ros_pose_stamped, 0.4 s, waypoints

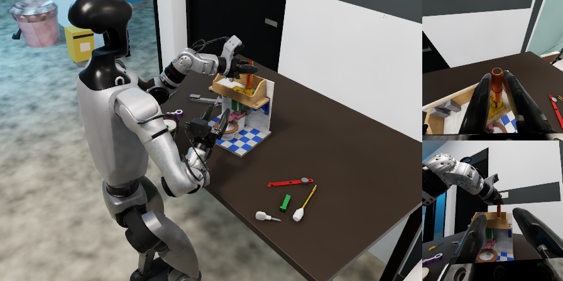R 262 -95 199, 76 37 53, 35 -93 14, 47. L 437 -33 262, 94 -20 -27, -21 -98 0, 16. Camera -293 -829 783, 47 65 -60, 81 -58 0
right_pose: {position: {x: 0.2623, y: -0.0954, z: 0.1991}, orientation: {x: -0.461, y: -0.146, z: -0.866, w: 0.126}}
right_gripper: {position: 0.0466}
left_pose: {position: {x: 0.4371, y: -0.0328, z: 0.2616}, orientation: {x: 0.792, y: -0.087, z: 0.601, w: 0.063}}
left_gripper: {position: 0.0157}

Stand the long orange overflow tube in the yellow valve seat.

right_pose: {position: {x: 0.2623, y: -0.0953, z: 0.1992}, orientation: {x: -0.461, y: -0.146, z: -0.866, w: 0.126}}
left_pose: {position: {x: 0.4375, y: -0.0306, z: 0.2609}, orientation: {x: 0.787, y: -0.075, z: 0.610, w: 0.053}}
left_gripper: {position: 0.0000}
